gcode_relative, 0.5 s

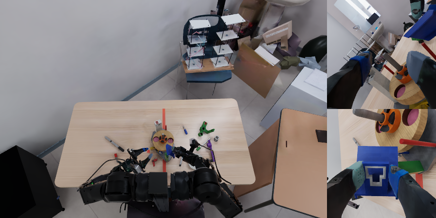R 240 -66 174, 58 61 -53, -8 -61 -79, 28. L 223 74 196, 51 -84 17, -52 -46 -72, 38. Camera -131 -18 1224, 52 1 -86, -2 -100 -2

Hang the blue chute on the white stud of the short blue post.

T1 G91 G1 X7.6 Y17.7 Z7.3 A7.2 B4.5 C-4.9 S14.9
T2 G91 G1 X-1.2 Y-13.5 Z-0.4 A4.0 B-8.6 C0.6 S21.1
